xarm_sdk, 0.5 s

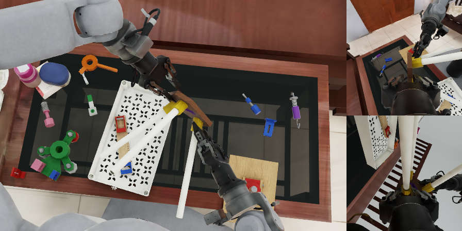R 380 52 237, 62 77 -14, -28 39 88, 25. L 418 125 278, -5 -63 -78, -98 19 -9, 25. Camera 120 -5 1193, 26 12 -96, 43 -90 0
right.set_servo_cartesian([380.3, 52.4, 237.3, 99.1, 27.5, 145.3])
right.set_gripper_position(242)
left.set_servo_cartesian([417.6, 124.5, 278.5, -173.4, -38.3, -105.0])
left.set_gripper_position(240)

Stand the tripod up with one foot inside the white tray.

right.set_servo_cartesian([380.3, 52.2, 237.1, 99.2, 27.5, 145.3])
right.set_gripper_position(0)
left.set_servo_cartesian([415.1, 121.0, 270.5, -173.8, -38.3, -104.7])
left.set_gripper_position(235)
